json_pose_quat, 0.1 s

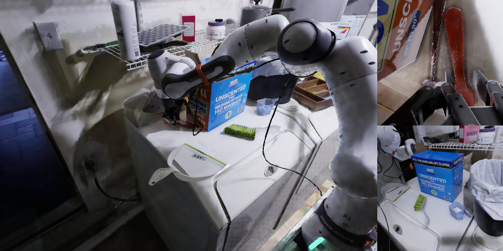R 692 110 26, 4 -25 -97, -43 87 -24, 33. Camera 11 535 570, 65 -48 -58, -59 -81 1
{"arm": {"position": [0.692, 0.110, 0.026], "rotation": [0.009, 0.223, -0.967, 0.126], "gripper": 0.033}}

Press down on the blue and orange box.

{"arm": {"position": [0.695, 0.109, 0.010], "rotation": [-0.001, 0.225, -0.967, 0.121]}}
